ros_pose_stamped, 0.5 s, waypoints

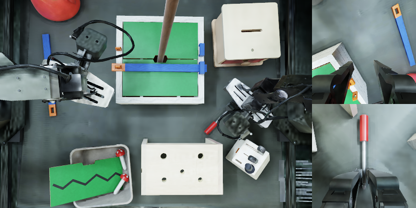R 2 -240 15, -23 25 -94, 71 70 2, 7. L 54 157 141, 10 1 -99, 39 92 5, 37. Camera -2 3 701, 3 -3 -100, 0 -100 3
right_pose: {position: {x: 0.0023, y: -0.2403, z: 0.0145}, orientation: {x: -0.377, y: -0.910, z: -0.073, w: 0.156}}
right_gripper: {position: 0.0068}
left_pose: {position: {x: 0.0537, y: 0.1569, z: 0.1412}, orientation: {x: 0.198, y: 0.979, z: 0.016, w: 0.048}}
left_gripper: {position: 0.0374}

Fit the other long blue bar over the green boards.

right_pose: {position: {x: 0.0022, y: -0.2401, z: 0.0147}, orientation: {x: -0.377, y: -0.910, z: -0.073, w: 0.156}}
right_gripper: {position: 0.0000}
left_pose: {position: {x: 0.0443, y: 0.1926, z: 0.1273}, orientation: {x: 0.494, y: 0.866, z: 0.041, w: 0.062}}
left_gripper: {position: 0.0385}
